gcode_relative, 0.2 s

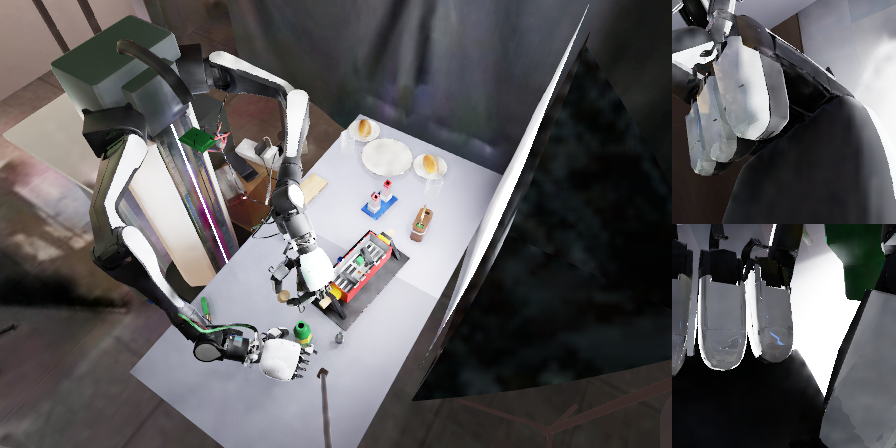R 520 -277 45, 0 87 -49, -100 0 1, 55, tips 31 109 74, 34 29 80, 22 74 4, 40 70 -7, 51 71 -24. L 470 -238 199, -28 -90 -34, 92 -15 -37, 25, tips 35 -94 82, 36 -42 83, 20 -70 21, 33 -71 6, 48 -69 -7. Camera 799 -554 1161, -28 49 -83, 87 50 0

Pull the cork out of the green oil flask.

T1 G91 G1 X14.5 Y-18.3 Z11.2 A-0.5 B-0.1 C-0.2 S62.5
T2 G91 G1 X-15.8 Y3.5 Z17.2 A-2.5 B6.6 C-2.7 S0.0
